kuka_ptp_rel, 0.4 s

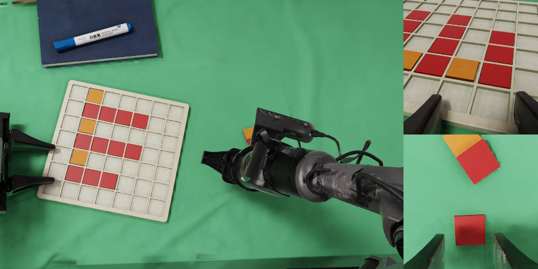R joints 41 95 -30 -32 27 85, 208 -188 34, 21 -7 -97, -27 -96 1, 35. L joints 13 138 -37 98 -69 8, 229 148 16, 3 -94 -34, -100 -4 2, 50. Camera 2 -6 865, 31 -12 -94, -4 -99 11

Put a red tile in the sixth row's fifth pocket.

R: PTP_REL {A1 0.98, A2 3.67, A3 1.92, A4 -7.17, A5 -4.56, A6 8.23}
R: GRIP(33.8)
L: GRIP(50.4)
